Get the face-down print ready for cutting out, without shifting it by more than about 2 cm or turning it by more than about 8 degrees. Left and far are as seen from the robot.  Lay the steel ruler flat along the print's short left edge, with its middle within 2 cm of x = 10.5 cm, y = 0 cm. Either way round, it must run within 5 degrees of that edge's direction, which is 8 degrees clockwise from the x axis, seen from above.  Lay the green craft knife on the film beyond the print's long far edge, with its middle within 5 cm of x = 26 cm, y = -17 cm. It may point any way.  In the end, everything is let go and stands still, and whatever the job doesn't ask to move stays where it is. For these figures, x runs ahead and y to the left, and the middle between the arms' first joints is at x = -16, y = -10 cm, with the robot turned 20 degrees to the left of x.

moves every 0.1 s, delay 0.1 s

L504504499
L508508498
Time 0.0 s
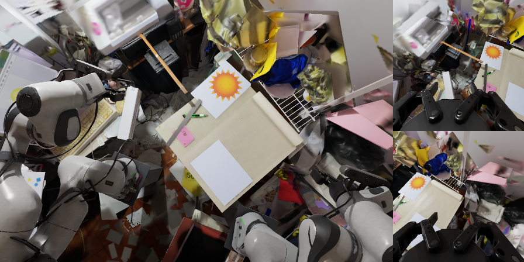C581 R622686241519587546594498465088e553645106 L420691323519588544592500461089e379645177

L519519496
L531529494
L546543491498501500488
L557553488496501501488
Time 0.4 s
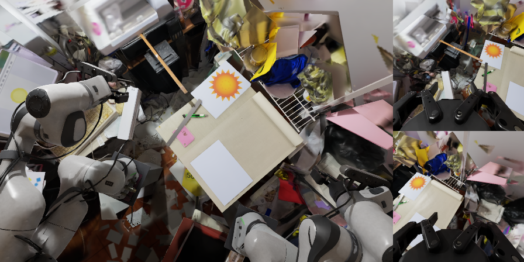C581 R622686241519587546594498465088e553645106 L426697322518589543592501460087e379643179

L563560486492503503479
L566563486489504504488
L567565487486505506479
L568565488484506507489
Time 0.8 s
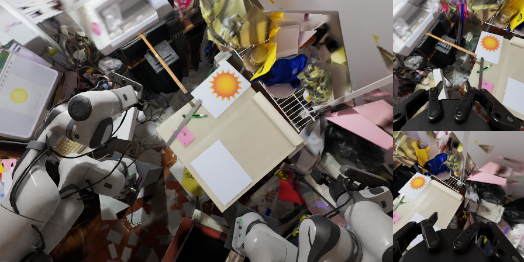C581 R622686241519587546594498465088e553645106 L443714317515593534589502455065e381634189

L570566489482506508484
L572564491481506508493
L572566492481506508494
L572569492482506508500
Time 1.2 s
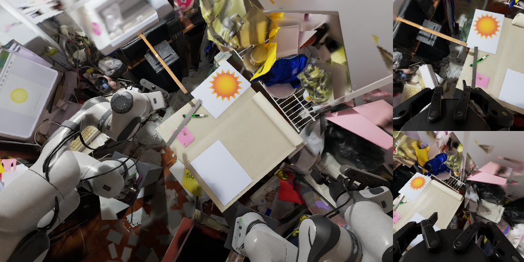C581 R622686241519587546594498465088e553645106 L460732312507598518585503448048e391621211

L566572493484505507500
L561574494486504505500
L550572496490503504500
L540569498493501503500
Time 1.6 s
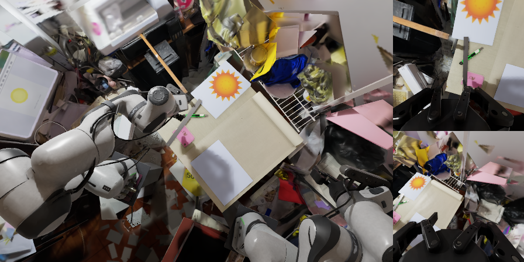C581 R622686241519587546594498465088e553645106 L476753309501600503582501442048e408617237

L530561499496500502500
L523554500
L517543501
L513534501
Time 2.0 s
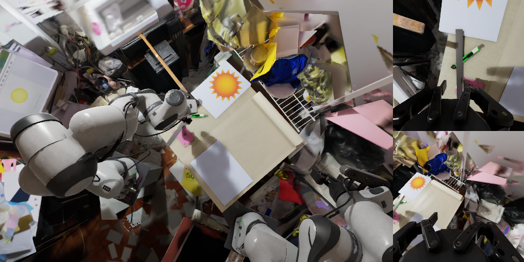C581 R622686241519587546594498465088e553645106 L482770308499600499581500442048e419620255

L509523502
L506515503
L505507503
L504502503
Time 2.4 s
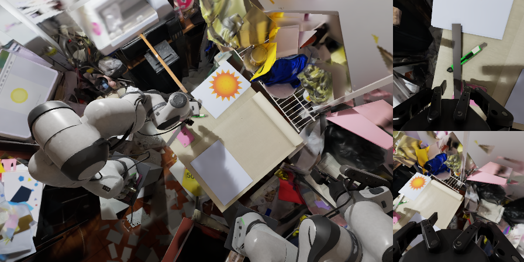C581 R622686241519587546594498465088e553645106 L483777307499600498581500442048e422623262

L504499503
L503498502
L503498502
L502498501
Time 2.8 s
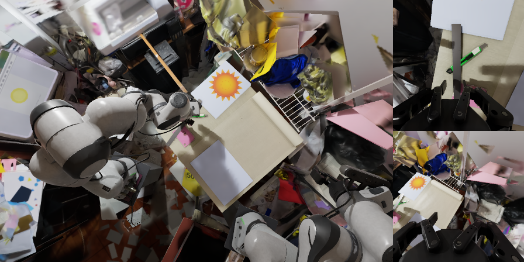C581 R622686241519587546594498465088e553645106 L484777308499600499582500442048e423623263

hold
hold
hold
hold
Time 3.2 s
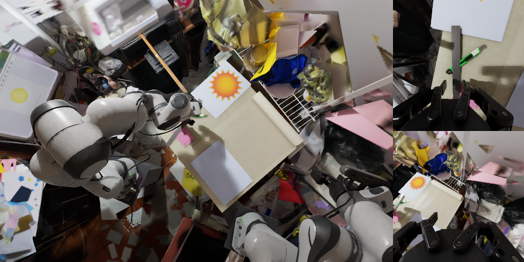C581 R622686241519587546594498465088e553645106 L484777308500600500582500442048e423623263

L500502500
L502504499
L502506498
L503509497
L504511497
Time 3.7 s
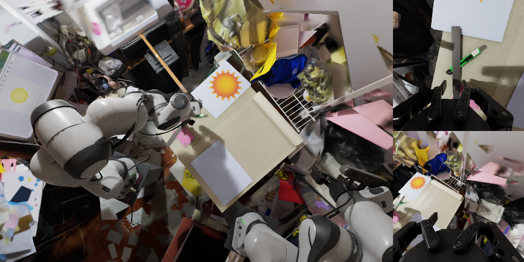C581 R622686241519587546594498465088e553645106 L485777308500600501582501442048e424624263

L504512497
L504513498
L504513498
L504513499
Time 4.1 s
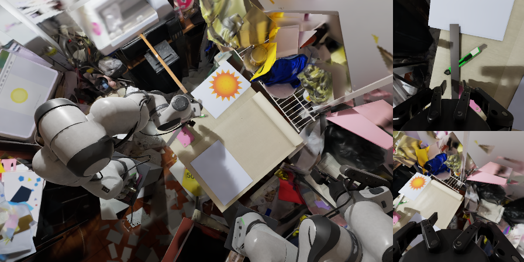C581 R622686241519587546594498465088e553645106 L485780307500600501582501442048e425625265

L503513500
L502514500
L502513500
L502512500
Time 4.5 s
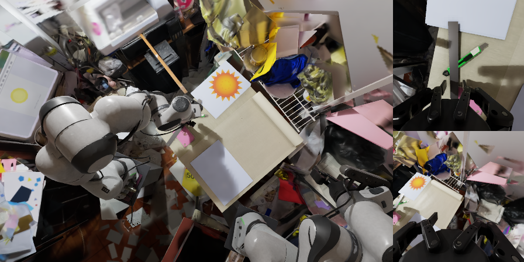C581 R622686241519587546594498465088e553645106 L485783307500600501582501442048e426626266

L502511500
L502511500
L502510500
L502511500
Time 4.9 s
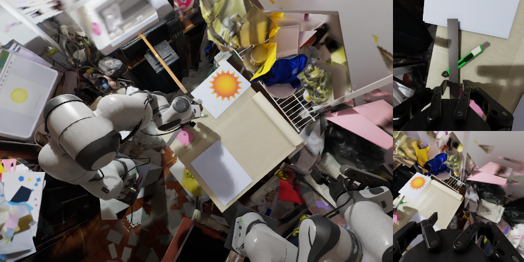C581 R622686241519587546594498465088e553645106 L485785307500600500582501442048e428627268

L502511500
L502511500
L502511500
L502511500
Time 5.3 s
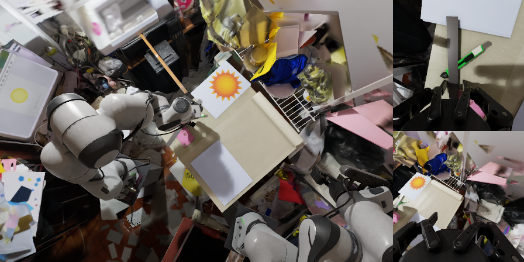C581 R622686241519587546594498465088e553645106 L486786307500600501582501442048e429628269

L501513500
L500500500500500500500
hold
hold
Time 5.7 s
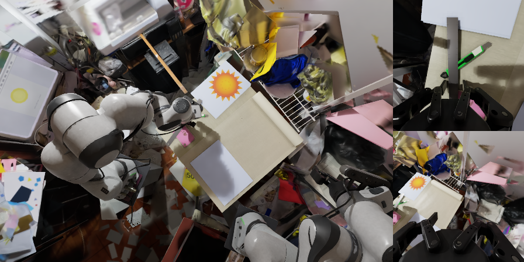C581 R622686241519587546594498465088e553645106 L486786307500600501582501442048e429628269

hold
L500500500500500500460
L500500500500500500460
L499500499500500500460
L498501499499500501465
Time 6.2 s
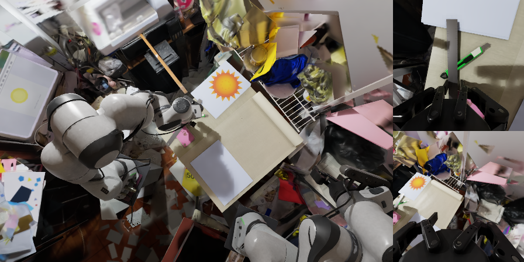C581 R622686241519587546594498465088e553645106 L487785308500600502581501442026e429628269

L496502498499500501475
L496502498499500501475
L496498498499500501475
L496494498
L497482497
L498471496
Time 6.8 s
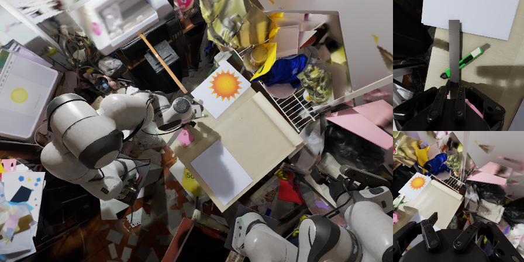C581 R622686241519587546594498465088e553645106 L486785308500600501582501442025e428627268

L509459486
L518450476500503499490
L529458459500508499490
L536469447500512499490
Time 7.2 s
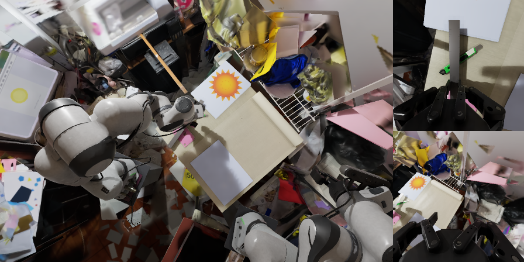C581 R622686241519587546594498465088e553645106 L490778304499600501582501443025e426625263

L540482439500516500490
L542490437499517500490
L541493440499515500490
L542493447499514500490
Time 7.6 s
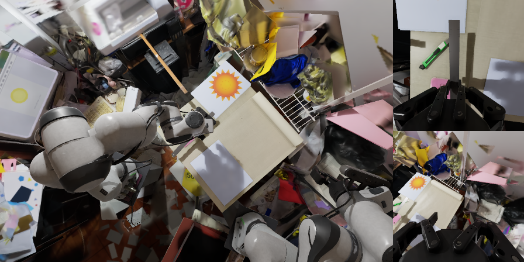C581 R622686241519587546594498465088e553645106 L502773284500600500571501429025e427623256

L540496454499510500490
L539500459499507500490
L534510466499504500490
L530518472
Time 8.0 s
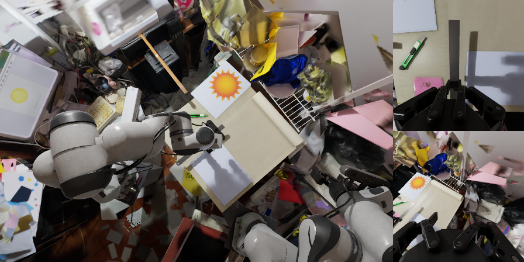C581 R622686241519587546594498465088e553645106 L512773271500600500564500423025e431624254

L524524481
L520528488
L517526495
L514523499
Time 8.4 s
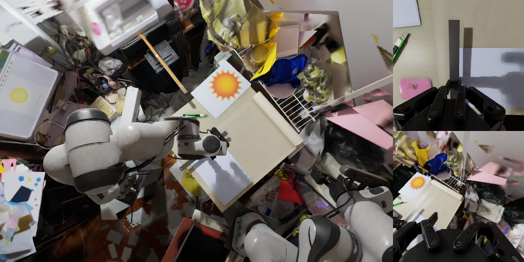C581 R622686241519587546594498465088e553645106 L515780265498600500563501423025e437627257

L513516500
L512510501
L512504500
L512501500
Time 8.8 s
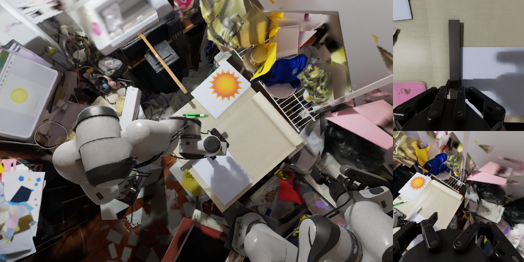C581 R622686241519587546594498465088e553645106 L515785265497600499564501423025e441630259

L511499500
L511498500
L510498500
L510498501
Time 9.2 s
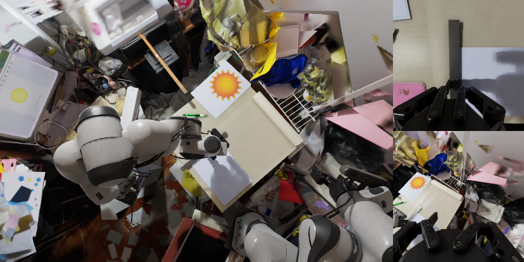C581 R622686241519587546594498465088e553645106 L516784265498600499564500423025e441631259

L508499500
L506500500
L503500500
hold
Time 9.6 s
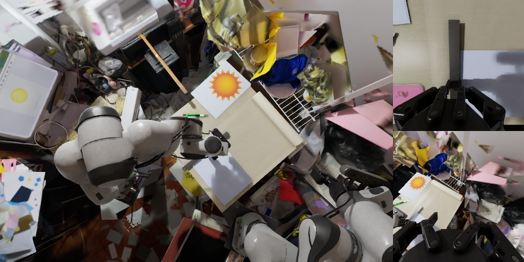C581 R622686241519587546594498465088e553645106 L518784265500600499564500423025e442631259

hold
hold
hold
L499500500500500500521
L499500500500500500521
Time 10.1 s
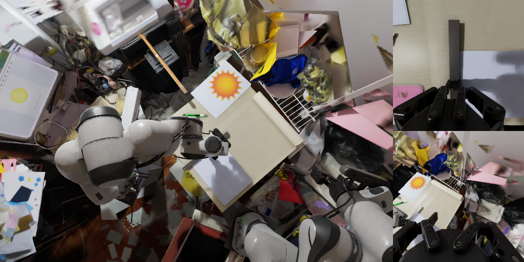C581 R622686241519587546594498465088e553645106 L518784265500600499564500423025e442631259

L499500500500500500521
L499500500500500500513
hold
hold
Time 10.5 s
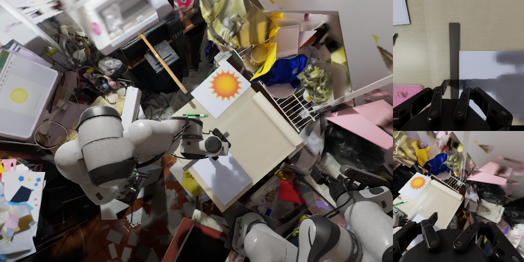C581 R622686241519587546594498465088e553645106 L518784265500600499564500423046e442631259

L499495500
L499490500
L498476504
L496463508
L487458526500505501500
L477457544500512501500
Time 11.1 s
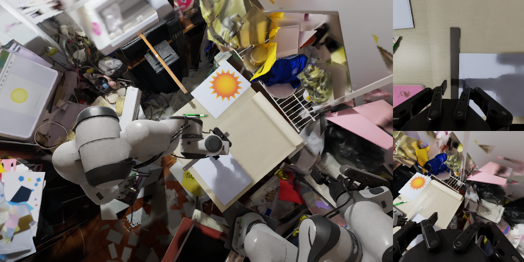C581 R622686241519587546594498465088e553645106 L519779268501600500564499423046e439629259

L469469557500522502500
L464481562500530502500
L463490559499535502500
L465495554498538502500
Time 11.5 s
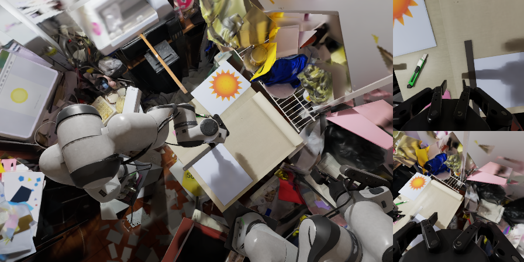C581 R622686241519587546594498465088e553645106 L513772288501600502544501410046e431626260

L467499551498536502500
L470502550498534502500
L475508544498526502500
L480514540498519501500
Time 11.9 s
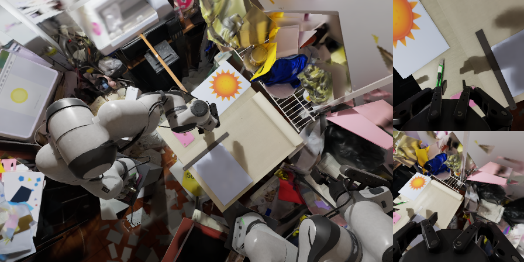C581 R622686241519587546594498465088e553645106 L503772305501600502513502401046e428626265

L486517533498512501500
L491519527498508501500
L496516519498505500500
L499513513498504500500
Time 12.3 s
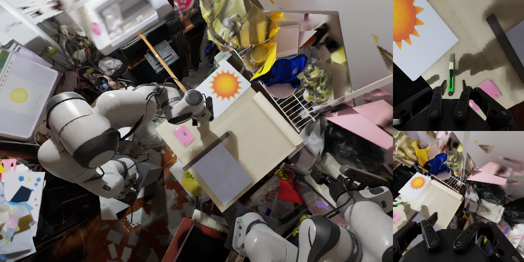C581 R622686241519587546594498465088e553645106 L499776314500600501506501400046e427628270

L500508507498503500500
L501504504499503500500
L501501503499503500500
L500500502499503500500
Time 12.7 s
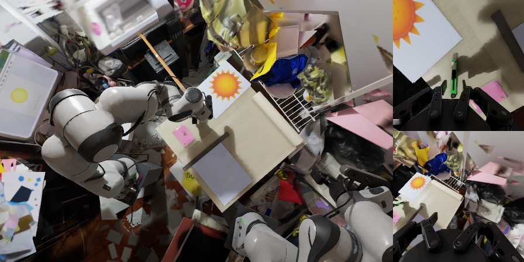C581 R622686241519587546594498465088e553645106 L499779316500600500506500400046e428630273

L500500502499503500500
L499501501499503500500
hold
hold
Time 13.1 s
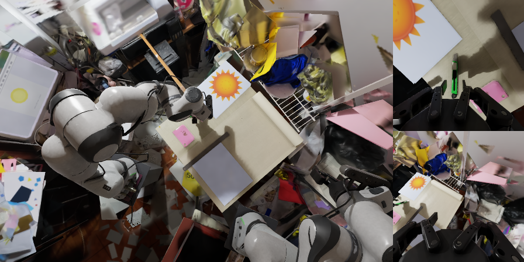C581 R622686241519587546594498465088e553645106 L499779316500600500504500400046e428630273

hold
hold
L501499498
L501499498
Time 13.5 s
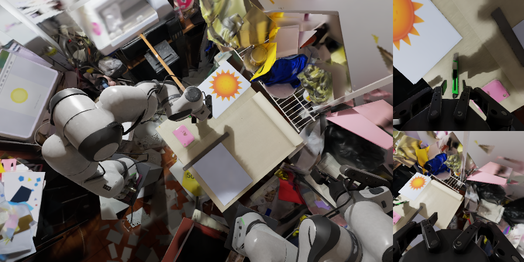C581 R622686241519587546594498465088e553645106 L499779317500600500503500400046e428630273

L501499498
hold
hold
hold
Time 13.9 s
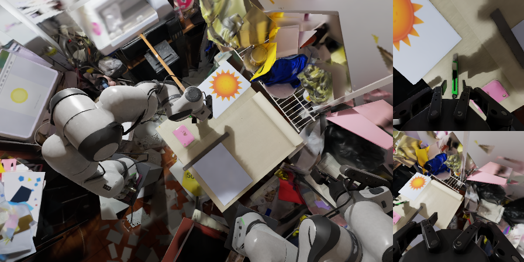C581 R622686241519587546594498465088e553645106 L499779316500600500503500400046e428630273

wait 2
L501502500
L502504501500502500500
L504507502
L505509502500503500500
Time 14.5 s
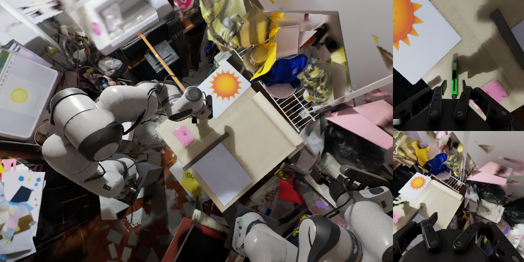C581 R622686241519587546594498465088e553645106 L499779316500600499502499400046e428630274

L505511502
L505511503501503500500
L504512503501503500500
L503512503502503500500
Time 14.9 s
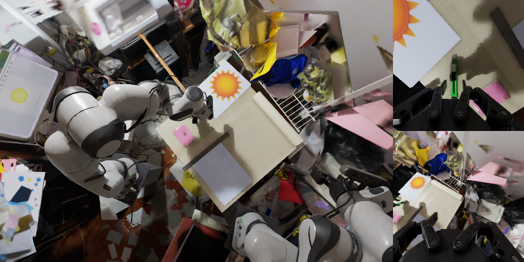C581 R622686241519587546594498465088e553645106 L500782316500600498501498400046e429632276

L503512504502502500500
L502512504502502500500
L502511505503501500500
L502510505503501499500
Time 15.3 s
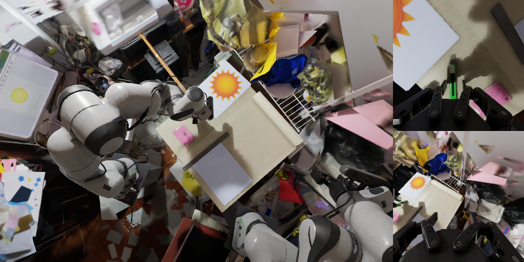C581 R622686241519587546594498465088e553645106 L500784315499600497500497400046e430633278

L503510505503501499500
L503510505503501499500
L502510505503501499500
L502510505503500499500
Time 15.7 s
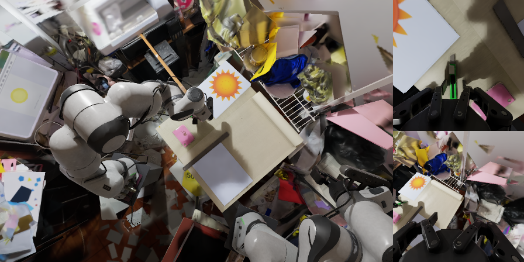C581 R622686241519587546594498465088e553645106 L500786316499600496500496400046e431634278

L500500500500500500500
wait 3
L499500500500500500460
L499499500500500500460
L499499499500500500460
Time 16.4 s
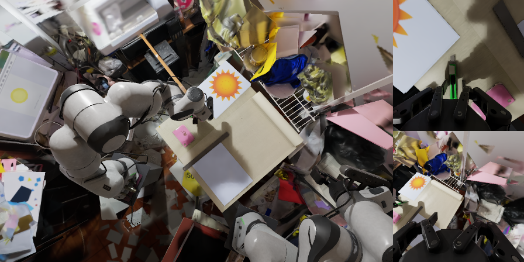C581 R622686241519587546594498465088e553645106 L500786316500600497500497400034e431634279

L499499498500500500467
L498496497500500500477
L498491497500500500483
L500479497500500500483
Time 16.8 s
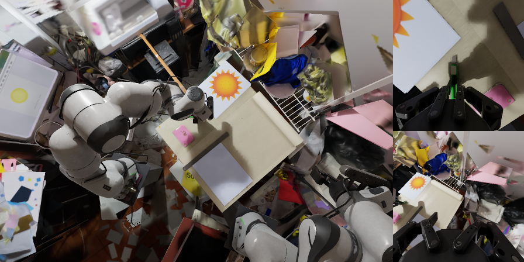C581 R622686241519587546594498465088e553645106 L501785316500600496500496400018e430634278

L500466497500500501483
L513456490
L526451482
L545462468503503500490
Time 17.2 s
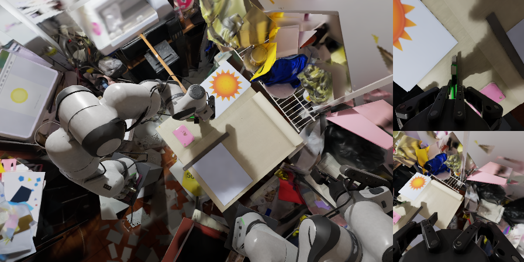C581 R622686241519587546594498465088e553645106 L504777313499600494500494400018e430632275

L559475457503503500490
L568488450503504500490
L572496449503505500490
L575501452503507501490
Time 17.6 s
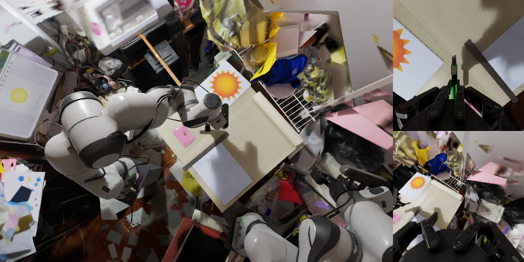C581 R622686241519587546594498465088e553645106 L523770298500600495493495400018e435631270

L576504456503507501490
L576506460503507500490
L575507463504506500490
L571507466504505500490
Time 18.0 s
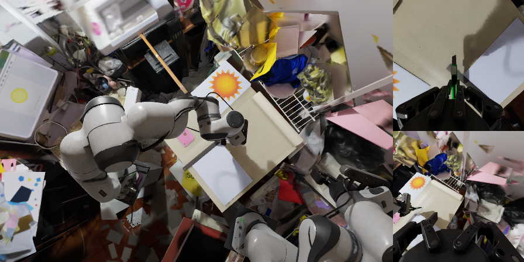C581 R622686241519587546594498465088e553645106 L544769281500600496483496402018e445637268

L567507469504504500490
L562508474504502500490
L558510478504500500490
L549519484504498500490
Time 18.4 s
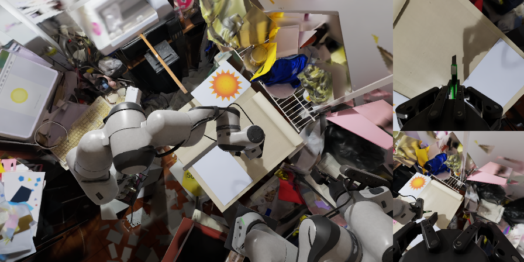C581 R622686241519587546594498465088e553645106 L561770269500600496477496403018e456646266

L542527489504498500490
L530534496504497501490
L521537502504497501490
L514534507505497500490
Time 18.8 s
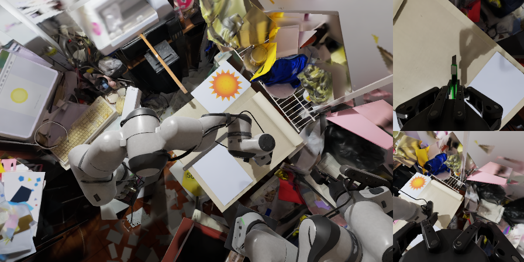C581 R622686241519587546594498465088e553645106 L570777263499600496477495403018e463654265

L510529509505497500490
L509521509505497499490
L509514509505498498490
L508508508505498498490
